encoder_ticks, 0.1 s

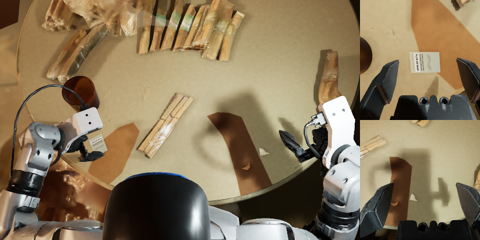R joints 0 -44 -41 -35 -6 80 84, 239 -273 188, 71 33 -62, 39 -92 -4, 84. L joints -12 61 -10 -6 -6 36 -70, 256 200 46, 23 -48 -85, -89 -45 2, 77. Camera 2 -9 850, 36 -1 -93, -1 -100 1
2050,1548,1583,1646,1981,2954,3008,84,1910,2741,1931,1983,1980,2457,1255,77

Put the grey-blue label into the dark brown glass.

2050,1548,1583,1646,1981,2954,3008,84,1912,2731,1925,1997,1988,2442,1260,77
